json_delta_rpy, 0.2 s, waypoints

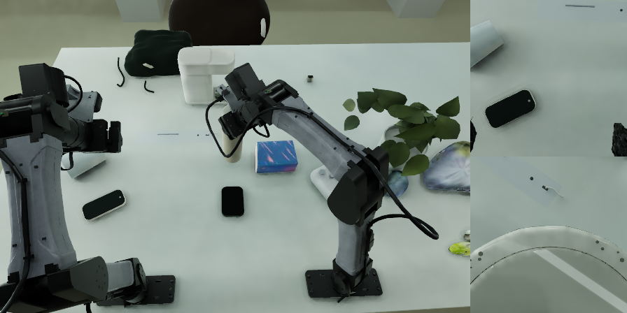R 400 9 207, 44 28 -85, 57 -82 2, 63. L 273 327 307, 48 1 -88, 2 -100 0, 94. Camera -118 35 826, 55 -3 -83, -4 -100 2

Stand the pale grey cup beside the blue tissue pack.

{"right": {"position": {"x": 9.0, "y": 9.5, "z": -14.2}, "rotation": {"roll": 2.6, "pitch": -2.1, "yaw": 1.3}, "grip": 0.23}, "left": {"position": {"x": -0.1, "y": 0.0, "z": 0.0}}}
